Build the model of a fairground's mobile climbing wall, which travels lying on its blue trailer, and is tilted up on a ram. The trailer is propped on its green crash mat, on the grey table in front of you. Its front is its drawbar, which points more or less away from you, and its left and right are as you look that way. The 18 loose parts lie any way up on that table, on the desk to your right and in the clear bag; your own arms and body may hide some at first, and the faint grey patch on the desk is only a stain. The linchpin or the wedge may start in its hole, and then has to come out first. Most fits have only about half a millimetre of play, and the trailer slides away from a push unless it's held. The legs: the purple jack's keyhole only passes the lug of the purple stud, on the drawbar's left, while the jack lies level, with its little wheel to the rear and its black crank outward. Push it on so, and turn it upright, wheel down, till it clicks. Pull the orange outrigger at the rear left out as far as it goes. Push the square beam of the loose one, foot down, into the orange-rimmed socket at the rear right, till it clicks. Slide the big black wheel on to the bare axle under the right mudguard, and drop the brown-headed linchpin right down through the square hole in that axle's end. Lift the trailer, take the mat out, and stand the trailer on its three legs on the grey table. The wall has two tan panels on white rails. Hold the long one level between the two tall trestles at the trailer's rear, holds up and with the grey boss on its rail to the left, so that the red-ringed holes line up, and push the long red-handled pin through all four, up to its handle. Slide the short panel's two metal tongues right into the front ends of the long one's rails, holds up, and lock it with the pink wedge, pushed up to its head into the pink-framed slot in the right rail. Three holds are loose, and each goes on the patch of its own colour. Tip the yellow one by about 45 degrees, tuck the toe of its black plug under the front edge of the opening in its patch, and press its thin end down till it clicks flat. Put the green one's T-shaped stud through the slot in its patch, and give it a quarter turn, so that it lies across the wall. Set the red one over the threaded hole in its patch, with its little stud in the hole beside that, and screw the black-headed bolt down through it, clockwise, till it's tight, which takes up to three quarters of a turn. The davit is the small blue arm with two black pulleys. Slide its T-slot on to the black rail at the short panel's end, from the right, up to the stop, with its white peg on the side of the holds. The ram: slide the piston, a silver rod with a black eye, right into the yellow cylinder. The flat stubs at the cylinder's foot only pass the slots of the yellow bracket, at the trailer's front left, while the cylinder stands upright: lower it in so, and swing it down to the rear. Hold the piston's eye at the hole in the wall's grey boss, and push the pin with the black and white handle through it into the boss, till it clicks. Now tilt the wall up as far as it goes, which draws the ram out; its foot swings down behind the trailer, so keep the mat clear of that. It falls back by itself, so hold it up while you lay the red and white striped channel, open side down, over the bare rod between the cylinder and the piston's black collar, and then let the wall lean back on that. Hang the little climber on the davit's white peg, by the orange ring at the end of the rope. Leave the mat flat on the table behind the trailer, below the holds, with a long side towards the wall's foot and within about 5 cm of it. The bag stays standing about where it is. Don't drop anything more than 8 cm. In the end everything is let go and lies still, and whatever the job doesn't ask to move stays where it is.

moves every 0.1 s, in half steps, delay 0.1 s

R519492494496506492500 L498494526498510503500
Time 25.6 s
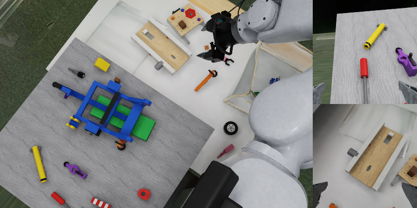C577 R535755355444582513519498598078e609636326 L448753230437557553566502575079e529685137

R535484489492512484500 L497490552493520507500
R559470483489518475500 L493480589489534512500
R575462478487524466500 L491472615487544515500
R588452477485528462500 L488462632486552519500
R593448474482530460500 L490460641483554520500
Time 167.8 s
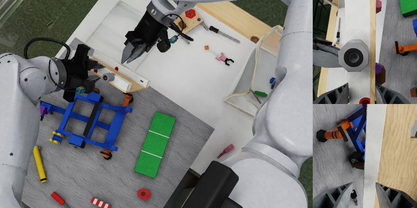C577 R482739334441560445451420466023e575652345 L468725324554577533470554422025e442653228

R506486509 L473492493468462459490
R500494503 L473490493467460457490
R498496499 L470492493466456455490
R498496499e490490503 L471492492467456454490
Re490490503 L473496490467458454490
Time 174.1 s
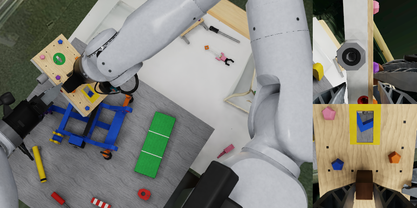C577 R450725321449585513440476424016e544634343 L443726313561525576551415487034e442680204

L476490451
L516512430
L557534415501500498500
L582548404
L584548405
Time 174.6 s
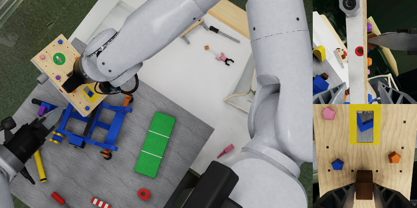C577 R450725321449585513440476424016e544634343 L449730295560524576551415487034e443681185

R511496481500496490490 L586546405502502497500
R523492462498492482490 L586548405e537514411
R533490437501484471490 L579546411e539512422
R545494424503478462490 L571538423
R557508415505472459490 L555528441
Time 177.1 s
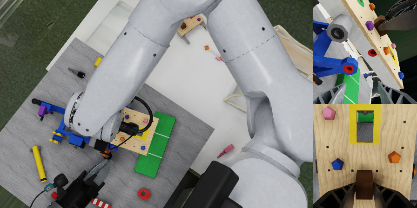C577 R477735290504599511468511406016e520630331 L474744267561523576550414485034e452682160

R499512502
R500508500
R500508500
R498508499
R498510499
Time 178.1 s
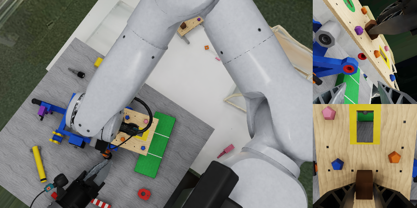C577 R477739290504599510468511406016e519633331 L474744267561523576550414485034e452682160

R498502496496498502490
R498502496493500503490
R500504500490500503490
R502506501488500503490
R504506501488502503490
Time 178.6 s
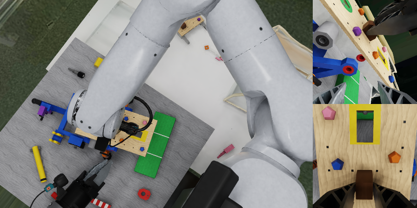C577 R476740290501600504468504405016e521634332 L474744267561523576550414485034e452682160

R504506501488500503490
R504506501493500503490
R504506501
R501506498
hold
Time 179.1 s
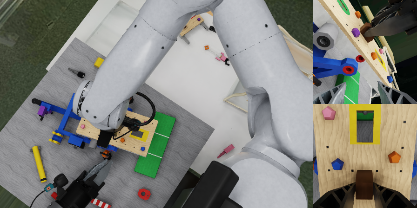C577 R477741290500600499468499405016e524635335 L474744267561523576550414485034e452682160

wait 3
R500502500
R500506500
R500508500
R500506500
R500506500
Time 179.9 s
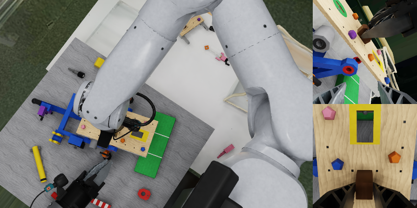C577 R477743290500600499468499405016e524636335 L474744267561523576550414485034e452682160

R500506500
R502506501
R502506501
R500506500
R500506500
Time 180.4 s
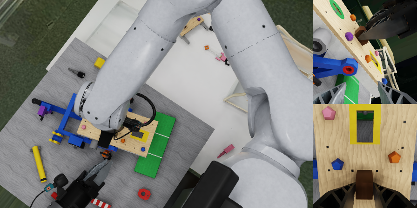C577 R477744290500600499468499405016e523636335 L474744267561523576550414485034e452682160

R502506501
R502506501
R502506501
R499506502
hold
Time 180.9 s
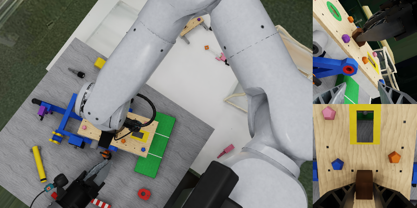C577 R477745290500600499468499405016e523637335 L474744267561523576550414485034e452682160

hold
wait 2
L494504495505510506500
L486506492509520511500
L473508493515530521500
L467510491517540527500
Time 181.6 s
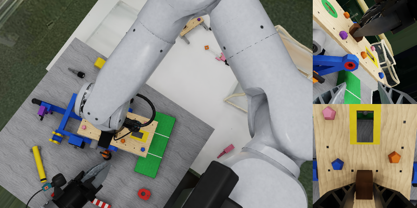C577 R477746290500600499468499405016e523637335 L473745265568523570553418476034e450682164

L458512490518546533500
L454510492520550534500
L454510492521552535500
L454512492521550535500
L457512488520552534500
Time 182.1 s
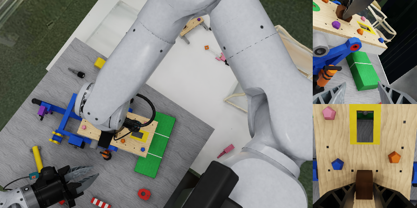C577 R477746290500600499468499405016e523637335 L462749260585538537553446434034e443681183

L457512488520552534500
L457512491521552535500
L455512484517552537500
L454512482517554537500
L456512483520554537500
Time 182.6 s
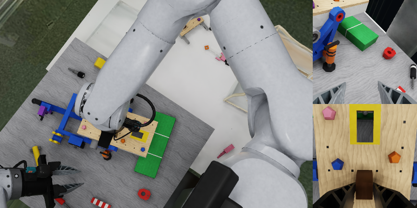C577 R477746290500600499468499405016e523637335 L453753256581558509530472409034e438673197

L456512483520552537500
L459508485520552534500
L459508485520552534500
L459510485520552534500e488450496
L460510483520552534500e489450487
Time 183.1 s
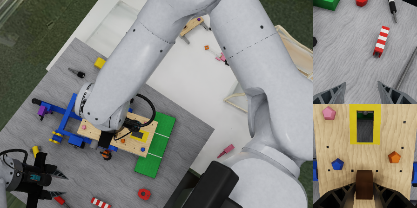C577 R477746290500600499468499405016e523637335 L441757251556582488488494401034e436664199

L456508478519554536500
L463506483518548530500
L471506486517542525500
L478504489515532521500
L484502491511524515500
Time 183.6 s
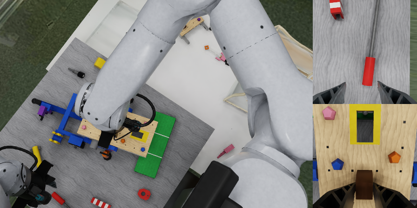C577 R477746290500600499468499405016e523638335 L431760246522597486445500417034e434657193

L492500497505512506500
hold
hold
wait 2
L500510500
L503518500
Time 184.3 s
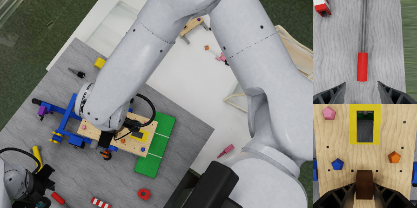C577 R477746290500600499468499405016e523638335 L430760246518597487441500419034e434657190

L505532496500502500500
L505540496
L508542496498502499500
L508538496
L507528497
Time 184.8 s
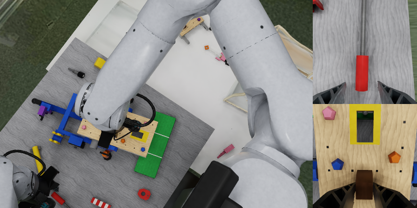C577 R477746290500600499468499405016e523638335 L431770245518597487439501420034e435662191

L505520496
L501512498
L501508498
Le499490509
Le499490509
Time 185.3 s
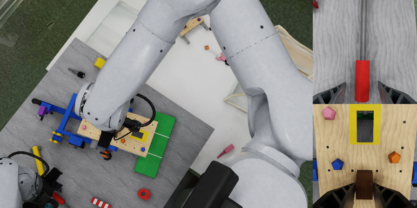C577 R477746290500600499468499405016e523638335 L432773245519597487440501420034e435663192

L496498499499502502466
L497500500499500502466
L497500500499500502481
L497500500500500503486
L497500500502500501486
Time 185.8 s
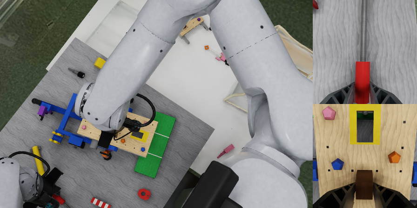C577 R477746290500600499468499405016e523638335 L432773245519597486439500421015e435663193

L497500500500500500486
hold
hold
hold
hold
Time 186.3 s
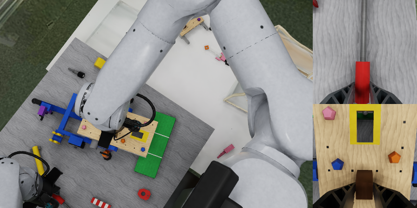C577 R477746290500600499468499405016e523638335 L432773245518597486439500421015e435662193

L500484500
L501468498
L498452499502496501490
L500446497502490501490
L503464492500464503490
L509484487500444503490
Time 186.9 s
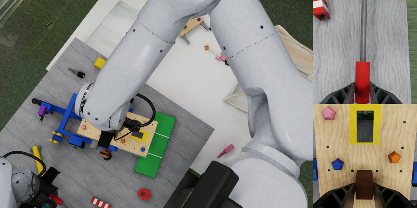C577 R477746290500600499468499405016e523638335 L432764245519597488446500416015e434658189

L514496481500436500490
L515498479500434500490
L515500479500434500490
L517500480500434500490
L517500483500432500490
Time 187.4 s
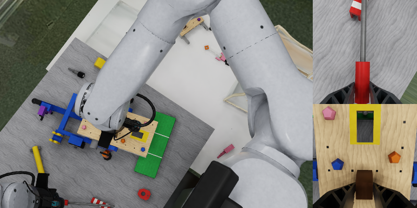C577 R477746290500600499468499405016e523638335 L436763241522598500503499400015e436657178

L518502481501432498490e523516438
L516510482503438500490e524520443
L517518483501444498490
L515516486500458500490
L510514490500468500490
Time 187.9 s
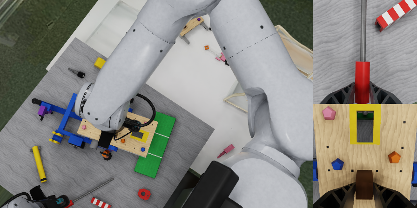C577 R477746290500600499468499405016e523638335 L440765237518598513559500419015e440660165

L505508494500484500490
L501502496
hold
hold
L497510500
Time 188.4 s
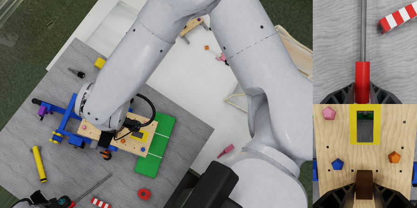C577 R477746290500600499468499405016e523638335 L441766236517598514564500423015e441660164

L497516500
L500520500
L503512500
L503510500
L500512500
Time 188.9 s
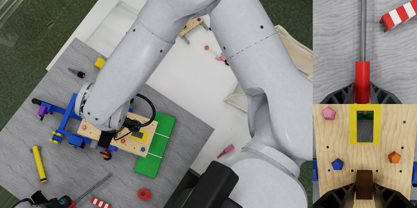C577 R477746290500600499468499405016e523638335 L440769236517598514564500423015e441662164

L500514500
L500514500
L502512501
L501508498
L500504500
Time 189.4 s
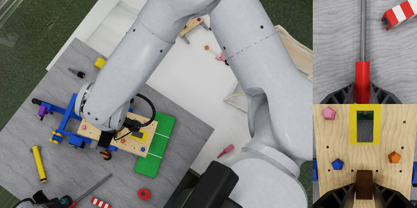C577 R477746290500600499468499405016e523638335 L440772236517598514564500423015e441663166

hold
hold
hold
L502502501500500500514
L500502500500500500512
L501502498500500500509
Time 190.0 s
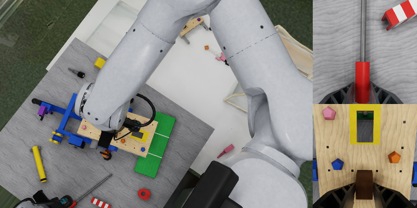C577 R477746290500600499468499405016e523638335 L440772236517598514564500423025e441663165

hold
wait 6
L497484498
L494468495
L488456496507500493500
L488454496512500487500
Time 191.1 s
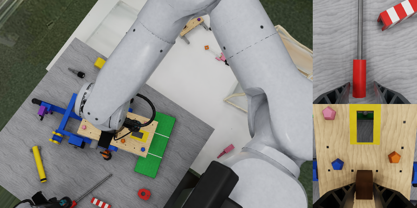C577 R477746290500600499468499405016e523638335 L441769235519597515564500423025e442662164

L485472494523498472500
L487488498533498462500
L482504487532496459506
L487506488534496456506
L487508491532498459506
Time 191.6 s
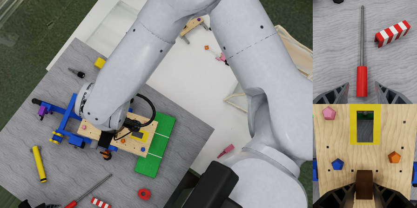C577 R477746290500600499468499405016e523638335 L440763235547579539563501423029e444663161

L489510492529498464500
L492508497522498474500e501556536
L494510495513500482500
L498504503508500489500
L498506503
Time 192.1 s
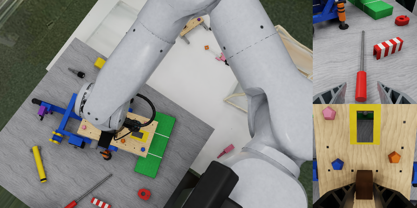C577 R477746290500600499468499405016e523638335 L438763233565554554564500423033e443674168

hold
hold
hold
L504504505
L507512507
L512524511500502500500
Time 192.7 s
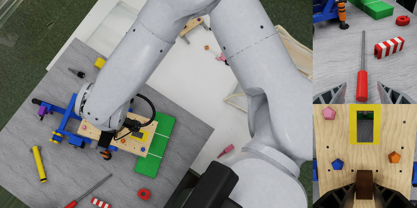C577 R477746290500600499468499405016e523638335 L438764234565553554564500423033e443676170

L517532515501504498500
L518530516
L519528514498504499500
L515518511
L511510508
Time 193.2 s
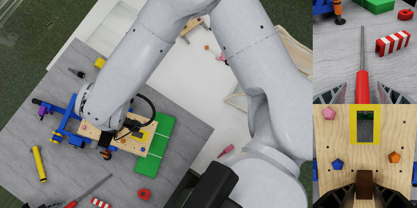C577 R477746290500600499468499405016e523638335 L443771238567553552561500421033e444680175

L506506505
L506504505
L505502504
hold
L503502500500500500467
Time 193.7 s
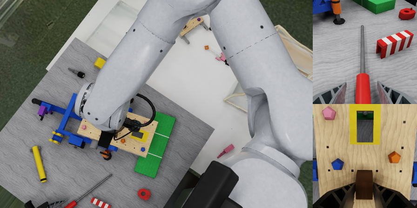C577 R477746290500600499468499405016e523638335 L443772239567552552561500421033e444680176

L500502500500498500467
L500502500500500500481
L501500498500500500486
L501500498500500500486
L500500500500500500486
L498502499
hold
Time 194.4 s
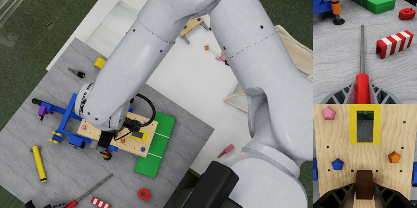C577 R477746290500600499468499405016e523638335 L444772239567552552561500421015e444680175

hold
hold
L500486500
L500472500
L500452500498496496490
L504442501496492492490
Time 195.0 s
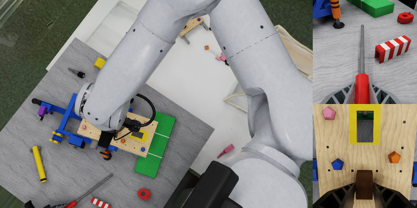C577 R477746290500600499468499405016e523638335 L444768239567552552562499421015e444678173

L517448500488484482490
L527456500481474472490
L540464497475470462490
L542468496473466458490
L545470496473466458490
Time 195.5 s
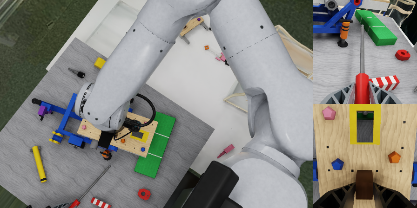C577 R477746290500600499468499405016e523638335 L451756239567544560574466442015e445671163

L545470496473466458490
L542472496477468461490
L539476494477472464490
L531482495483478473490
L522486496487484481490e517494473
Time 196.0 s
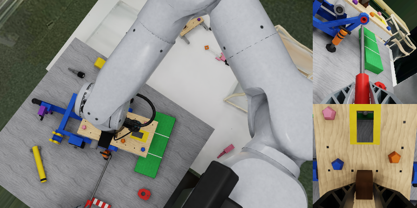C577 R477746290500600499468499405016e523638335 L460751239563536569570435471015e449668155

L512492497493492490490
L503494500
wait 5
R503500500
R503498500498502499490
hold
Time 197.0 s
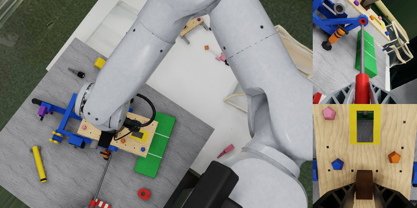C577 R477746290500600499468499405016e523638335 L462749238561535571567429477015e451667152

hold
hold
hold
L499498504500502500490
L497498508500504500490
L497498510500506500490
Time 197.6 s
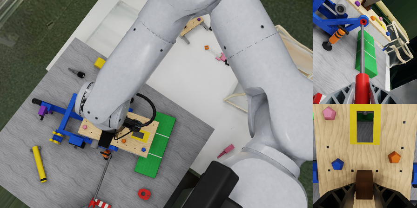C577 R477746290500600499467499406016e523638335 L462749239562535570567429477015e450667152

L498498506
hold
hold
hold
L502502504
L504502508
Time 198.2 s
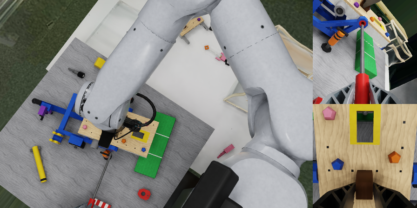C577 R477746290500600499467499406016e523637335 L462749240563535569566429476015e450668153

L506500512
L506500512
L505498514
L505500514
L506500509
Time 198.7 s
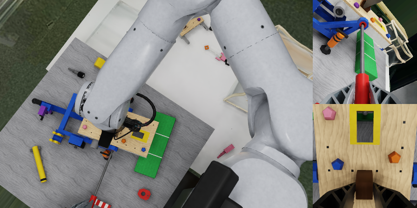C577 R477745290500600499467499406016e523637335 L462749242563536569566429476015e449668154

L502500504
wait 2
L502500504
L504500508
L505500511
L505500511
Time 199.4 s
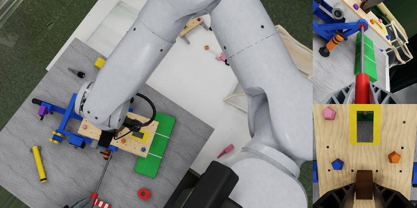C577 R477745290500600499467499406016e523637335 L463749244563535569566429476015e449669155

L505500511
L505500511
L503500507
L502502504
hold
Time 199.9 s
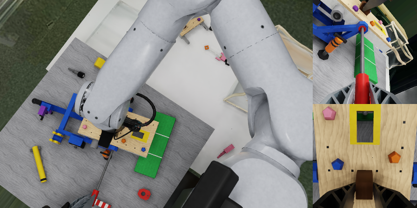C577 R477745290500600499467499406016e523637335 L464749245563535569566429476015e449669155

hold
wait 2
L505500511
L509500519
L508500523
L508500523
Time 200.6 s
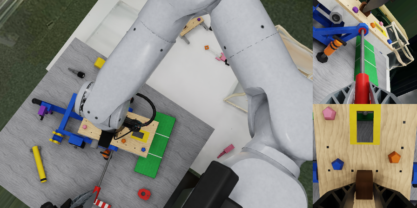C577 R477745290500600499467499406016e523637335 L465749249563535569566429476015e448670157

L508498526
L508498526
L507498525
L507498525
L504498515
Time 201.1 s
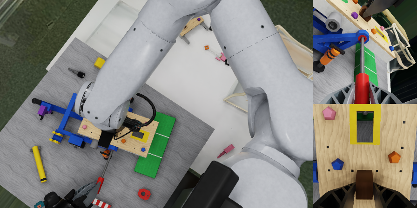C577 R477745290500600499467499406016e523637335 L467749254563535569566429476015e447671159

L503498512
L504498515
L504498518
L503498510
L501498508
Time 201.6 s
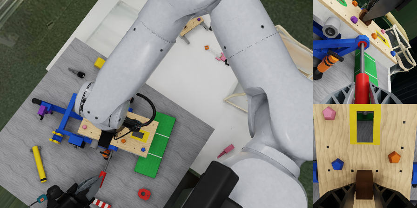C577 R477745290500600499467499406016e523637335 L468749257563536569566429476015e447672161

L502498511
L503498512
L503498512
L501498508
L501498506
